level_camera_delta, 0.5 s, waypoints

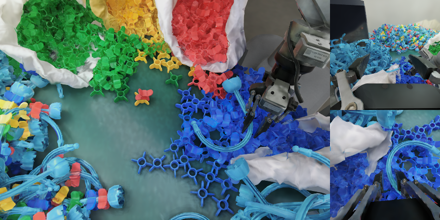R 192 469 178, -21 89 -41, -90 -1 43, 27. L 417 154 102, -87 26 -41, -43 -2 90, 88. Camera 541, -1 89 45, 100 2 0

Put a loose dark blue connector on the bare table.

R499472505500500500502
